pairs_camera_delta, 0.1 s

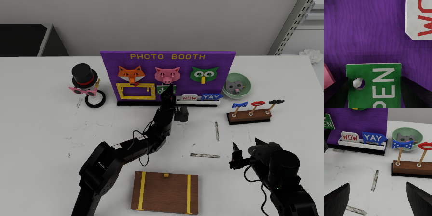R 274 116 737, -15 -50 85, 98 -17 8, 72. L 36 -67 924, 21 -86 47, 2 48 88, 57. Camera 908, -1 -49 -87

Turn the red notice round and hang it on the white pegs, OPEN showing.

R: position x=+0 y=+0 z=+0 grip=+1 | L: position x=+1 y=-5 z=+5 rotation rx=-0.1 ry=+0.1 rz=+0.4 grip=-41
